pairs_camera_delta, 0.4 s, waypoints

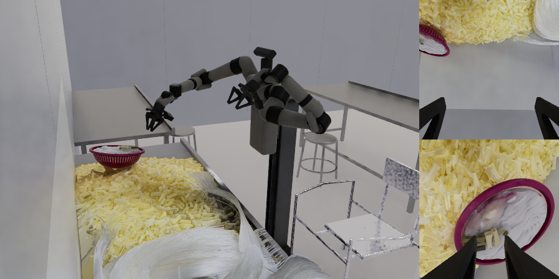R -303 -56 1880, -38 92 -6, -54 -27 -79, 28. L 106 -156 1625, -73 68 -2, 34 34 -88, 89. Camera 932, 0 -94 -34

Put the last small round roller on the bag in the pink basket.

done
